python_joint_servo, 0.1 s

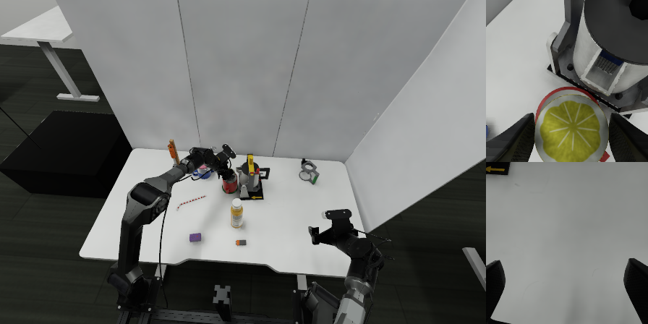R joints -29 46 -35 30 56 -56, 208 -323 218, 62 15 -77, 22 -97 -1, 91. L joints -24 122 -101 -16 45 35, 473 43 138, 33 -39 -86, -76 -64 -1, 56. Camera -116 -43 938, 63 3 -77, 8 -100 3
right.servo_j([-0.511, 0.808, -0.604, 0.518, 0.983, -0.971])
right.gripper.move(0.091)
left.servo_j([-0.423, 2.134, -1.767, -0.284, 0.781, 0.602])
left.gripper.move(0.056)

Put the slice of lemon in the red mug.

right.gripper.move(0.092)
left.servo_j([-0.419, 2.207, -1.831, -0.294, 0.792, 0.636])
left.gripper.move(0.042)
